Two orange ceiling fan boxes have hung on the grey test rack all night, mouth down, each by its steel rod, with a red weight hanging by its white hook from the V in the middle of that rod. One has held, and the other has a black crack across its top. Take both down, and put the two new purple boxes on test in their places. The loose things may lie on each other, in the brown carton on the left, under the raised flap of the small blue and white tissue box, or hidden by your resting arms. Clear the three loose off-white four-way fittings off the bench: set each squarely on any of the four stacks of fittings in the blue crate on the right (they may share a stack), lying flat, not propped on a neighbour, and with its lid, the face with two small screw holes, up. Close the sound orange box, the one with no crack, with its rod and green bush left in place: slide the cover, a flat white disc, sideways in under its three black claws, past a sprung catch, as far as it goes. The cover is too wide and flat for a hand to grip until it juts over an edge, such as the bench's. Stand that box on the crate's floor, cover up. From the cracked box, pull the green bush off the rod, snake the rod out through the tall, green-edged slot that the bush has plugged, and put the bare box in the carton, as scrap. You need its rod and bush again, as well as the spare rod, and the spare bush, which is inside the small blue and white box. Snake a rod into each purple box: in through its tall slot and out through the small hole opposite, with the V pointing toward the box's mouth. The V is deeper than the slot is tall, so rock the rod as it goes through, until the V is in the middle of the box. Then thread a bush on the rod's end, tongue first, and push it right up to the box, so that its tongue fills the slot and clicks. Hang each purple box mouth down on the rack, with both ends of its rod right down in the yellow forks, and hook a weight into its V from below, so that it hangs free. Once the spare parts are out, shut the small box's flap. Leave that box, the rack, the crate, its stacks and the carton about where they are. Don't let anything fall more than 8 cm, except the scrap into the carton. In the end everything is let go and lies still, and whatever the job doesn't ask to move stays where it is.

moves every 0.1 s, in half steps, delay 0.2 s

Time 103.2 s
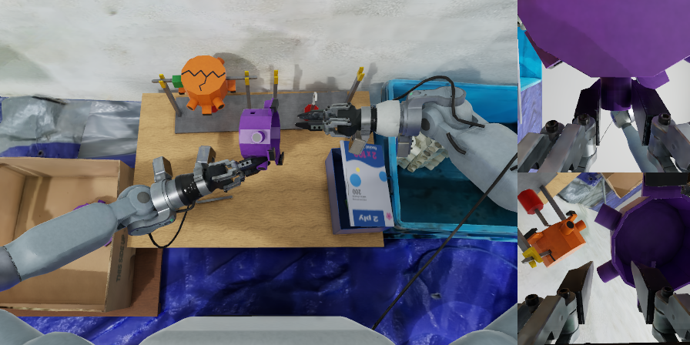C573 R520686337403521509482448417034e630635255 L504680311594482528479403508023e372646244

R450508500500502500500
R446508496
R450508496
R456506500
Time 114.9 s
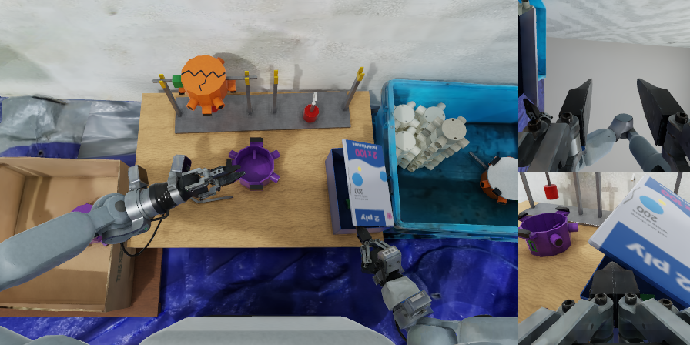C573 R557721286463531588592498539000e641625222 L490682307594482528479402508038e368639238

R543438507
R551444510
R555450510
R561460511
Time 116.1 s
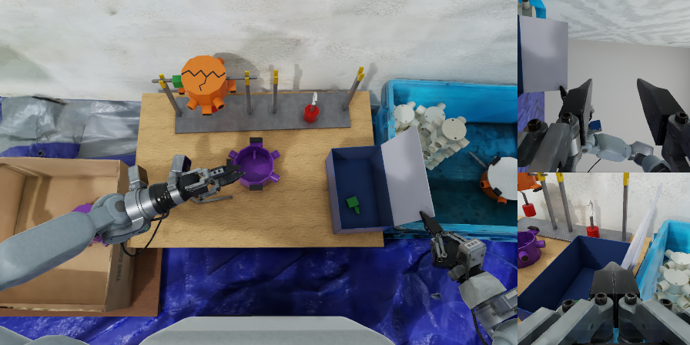C573 R591705287463530588592500539000e635599184 L490682307594482528479402508038e368639238

R530510504
R506496502
R492488501e480508455
R496478472e464498427
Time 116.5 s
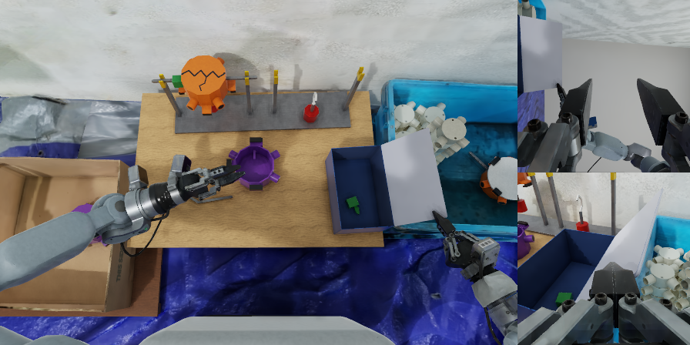C573 R598707288463530588592499539000e634602181 L490682307594482528479402508038e368639238

R512466449
R520474446
R517482459e459490441
R508490479e470502456
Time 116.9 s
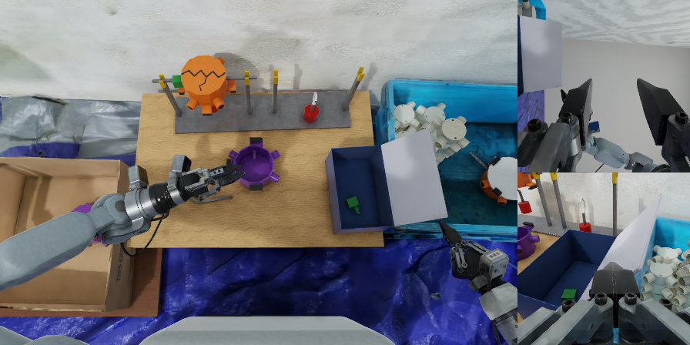C573 R599704281463530588592499539000e629601170 L490682307594482528479402508038e368639238

R506494498
hold
hold
hold
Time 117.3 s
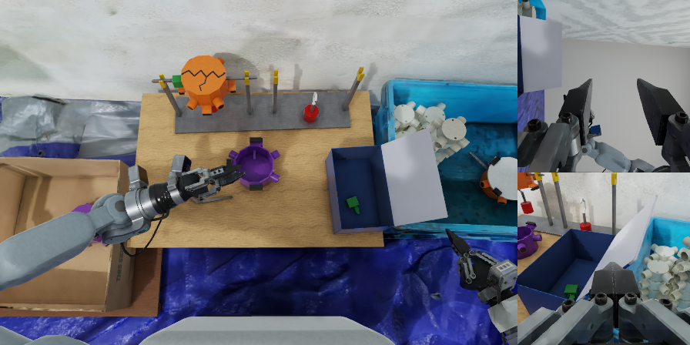C573 R601702277463530588592499539000e624600163 L490682307594482528479402508038e368639238

R494498498499494488540
R490496497498490478540
R480490496500480456535e456496447
R469490492501470436516e443492436
R468480503504464425505
R458480503502456420500
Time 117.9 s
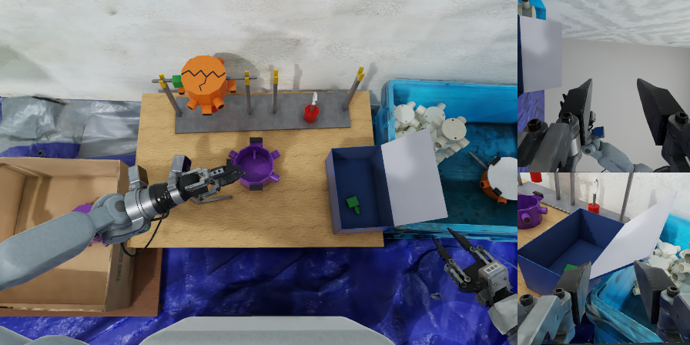C573 R598703274462542582583477550040e619599158 L490682307594482528479402508038e368639238

R454488506500450420500
R451494510500446424500
R451504518498438428500
R447512520494434430500e555486566
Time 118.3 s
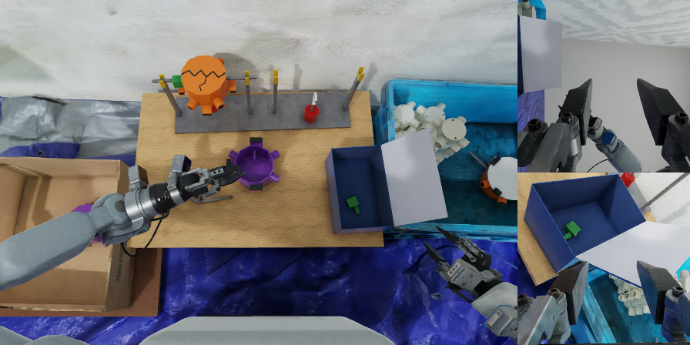C573 R593703274468564570537440571043e614595153 L490682307594482528479402508038e368639238

R450518528493430436500e576496592
R446524526489426441500
R453528536489422443500
R449532540488420449500
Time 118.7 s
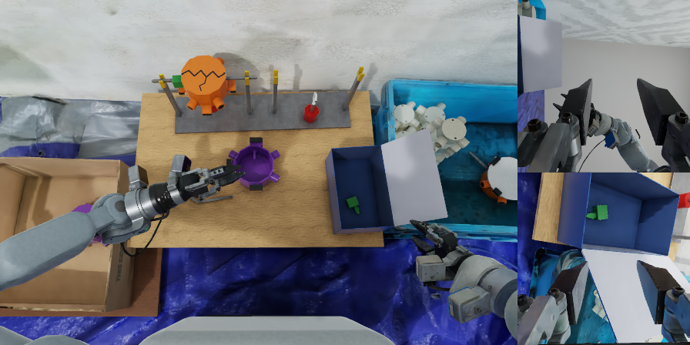C573 R585707278475582552469443576043e624595167 L490682307594482528479402508038e368639238

R451540546486418455500
R458546552485418459500
R466546553483426467500
R470544553484434475500
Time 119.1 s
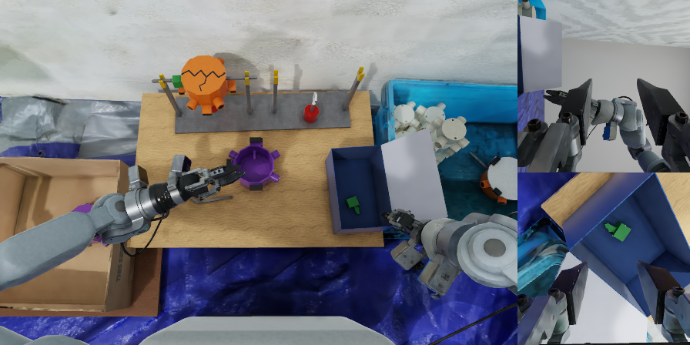C573 R576715286484594530415471545043e639608197 L490682307594482528479402508038e368639238

R476546556486438479500
R475548558484438479500
R478548554482442481500
R478546552485448483500e453478646
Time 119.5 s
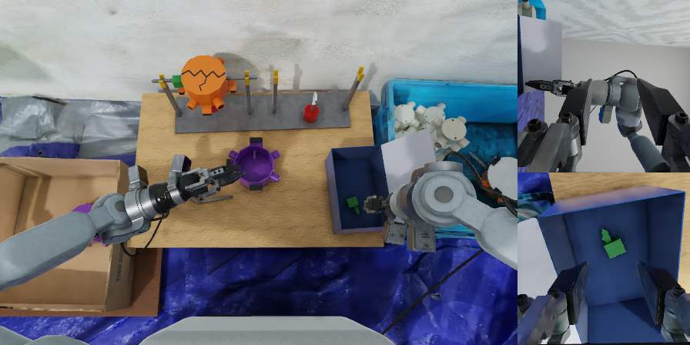C573 R569724295492599512400492500043e640622229 L490682307594482528479402508038e368639238

R491534537489464489500e456426626
R504520528493472489500e458410602
R518508519497488490500
R508502505
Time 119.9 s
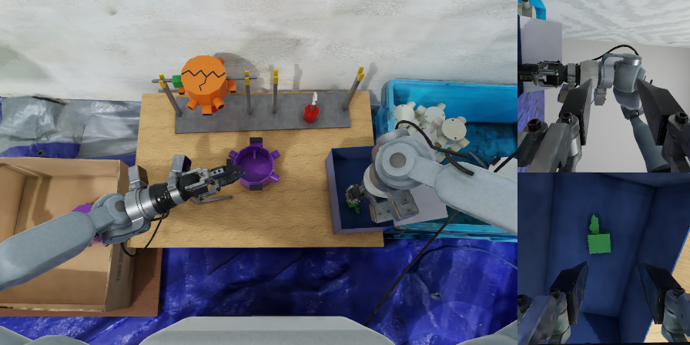C573 R563732303497600500405498468043e633621253 L490682307594482528479402508038e368639238

hold
hold
hold
R500508500
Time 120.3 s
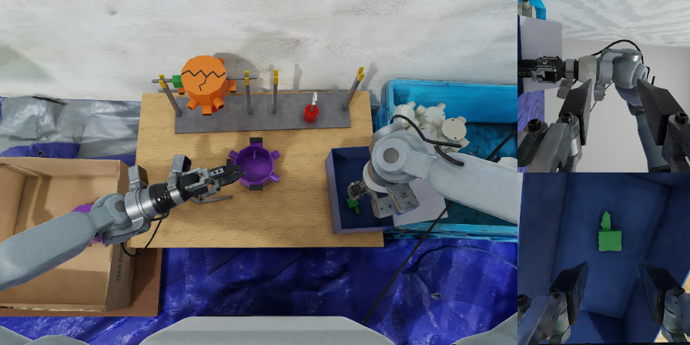C573 R564733304500600500406500465043e630616258 L490682307594482528479402508038e368639238

R500514500
R502534496
R502550496e484496527
R503562492e479496536
R508562497
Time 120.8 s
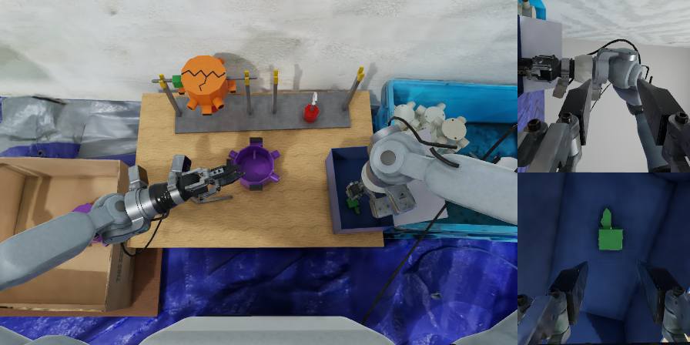C573 R564737305500600500406500465043e629617260 L490682307594482528479402508038e368639238

R508554497
R504546494
R502540496e480500528
R502540496e476496532
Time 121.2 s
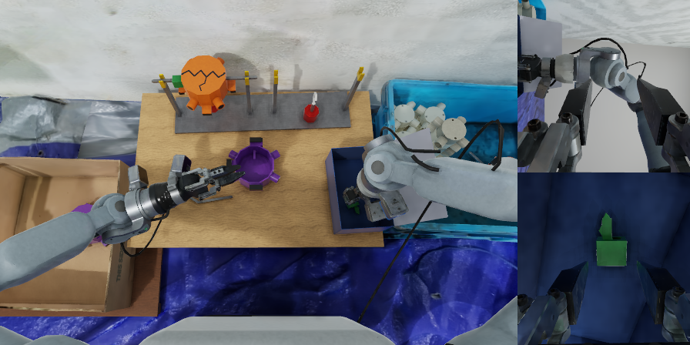C573 R564748305500600500406500465043e626618265 L490682307594482528479402508038e368639238

R506530498
R506522500
R502512496500500500460
R502506496500500500460e493494509
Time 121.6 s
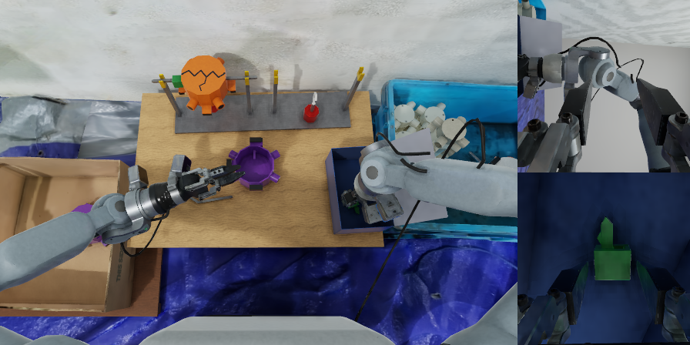C573 R565754304500600500406500465043e623618269 L490682307594482528479402508038e368639238

R500502496498500500469e493492509
R500502496498500498472
R500502496500500500472
R500502496500500500472
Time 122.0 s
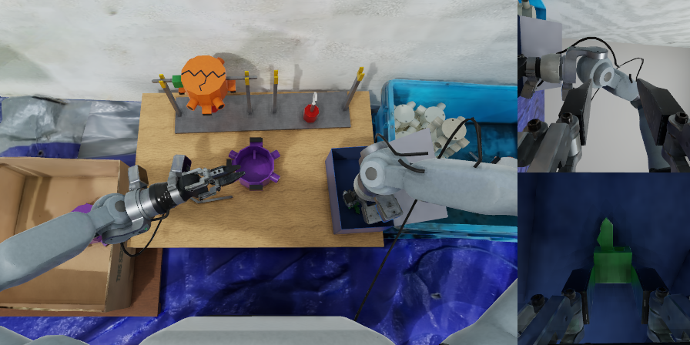C573 R565755304500600500406500465029e622617270 L490682307594482528479402508038e368639238

R500502496
hold
hold
hold
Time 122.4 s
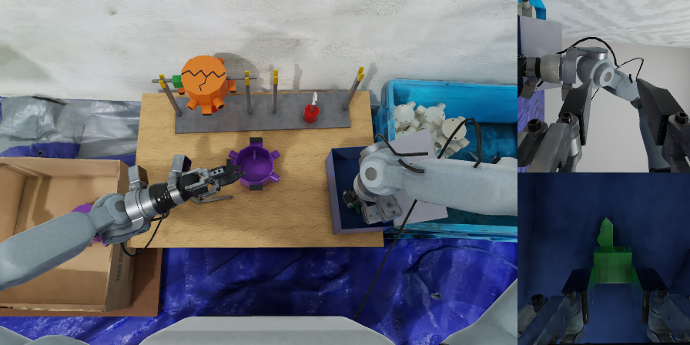C573 R565755304501600500406501465029e622617270 L490682307594482528479402508038e368639238

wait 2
R500490498
R500480498
R500448502
R501422508e511442485
R497404510e510430479
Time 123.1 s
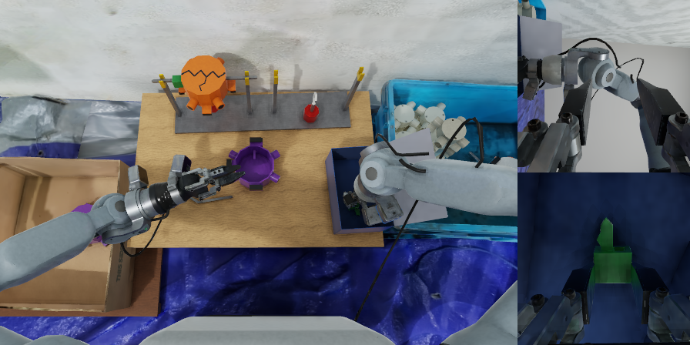C573 R565753303501600499406500466029e622615269 L490682307594482528479402508038e368639238

R499396510
R495404508502502500490
R489414507504504500490
R452434498504524500490
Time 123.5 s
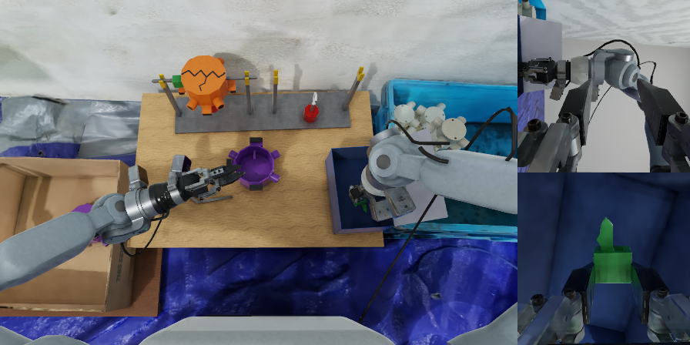C573 R565736303501600498406500466029e625605266 L490682307594482528479402508038e368639238

R417448487504544502490e463460537
R390472475502556500490e443480565
R381492469502564500490
R377526466502562500490
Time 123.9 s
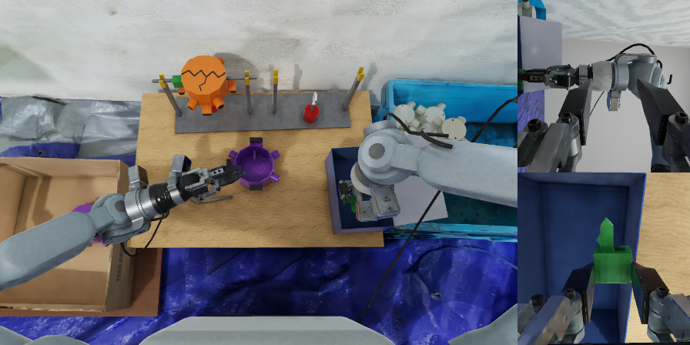C573 R554724300500600499400500491029e621599269 L490682307594482528479402508038e368639238

R381548465500560500490
R399568468500552500490e429592568
R414580479500544502490e438604549
R436582481498532502490
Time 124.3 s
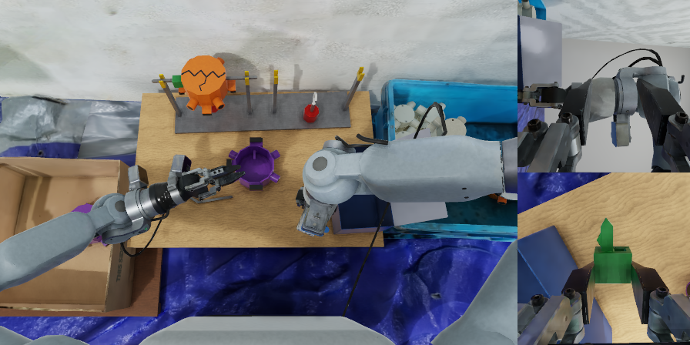C573 R531730293501600500407501537029e606606284 L490682307594482528479402508038e368639238

R455576490500524500490
R478552498500512500490
R492530503
R501510510
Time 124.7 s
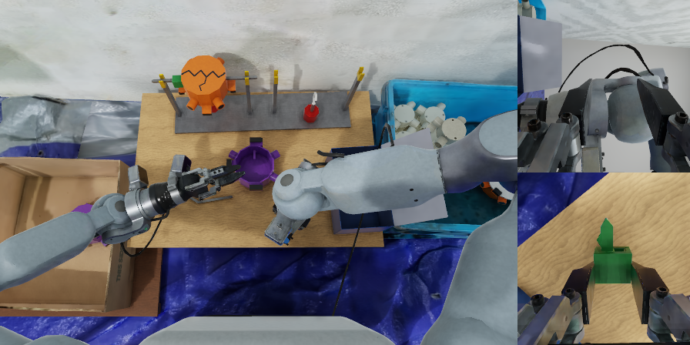C573 R520746289500600499417501556029e596622291 L490682307594482528479402508038e368639238

R500502506
R498498506
R498498506
R498498506
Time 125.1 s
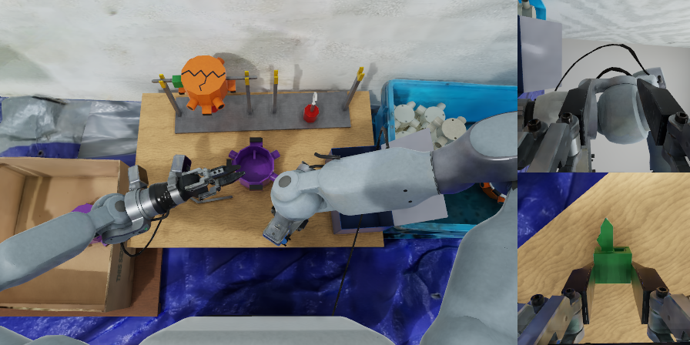C573 R519748289500600498417501556029e595625291 L490682307594482528479402508038e368639238

R498498506
R500498506
R500498504
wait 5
R500516502502502500490
R502530504
R504538498
R502536496
R500522496500500500516
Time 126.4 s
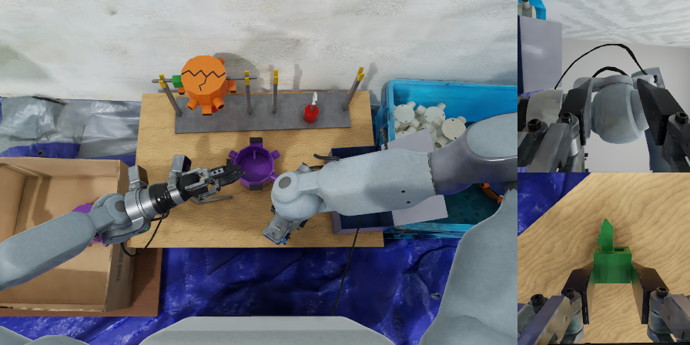C573 R519751291500600500418500557029e594627292 L490682307594482528479402508038e368639238

R502510494498500500516
R502502496498500500514
R502502496500502500505
R502502496
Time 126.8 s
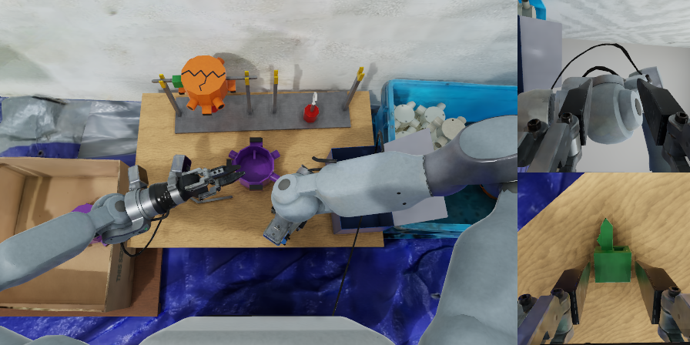C573 R519755291500600500418500557041e594629292 L490682307594482528479402508038e368639238

R500502494
R500502496
hold
hold
